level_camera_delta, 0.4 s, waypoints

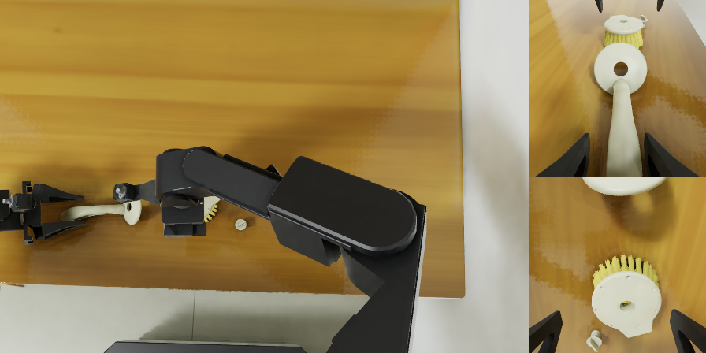R -131 949 201, -2 100 -1, -4 1 100, 86. L -335 993 197, 93 34 12, 12 3 -99, 42. Camera 1019, 0 97 25, 100 0 0

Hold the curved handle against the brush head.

R531496500493484525473 L501499497499500500464
